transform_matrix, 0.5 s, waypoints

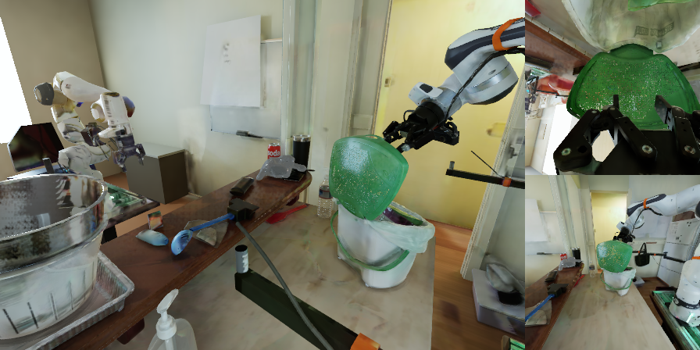R 457 -198 397, 42 67 -62, -86 51 -4, 55. Camera 259 590 580, 61 -72 -34, -76 -65 0
matrix: -0.283 -0.861 0.423 0.457 -0.549 0.507 0.665 -0.198 -0.787 -0.044 -0.616 0.397; gripper: 0.055

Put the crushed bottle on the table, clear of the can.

matrix: -0.426 -0.877 0.224 0.450 -0.883 0.457 0.109 -0.233 -0.198 -0.151 -0.969 0.318; gripper: 0.083
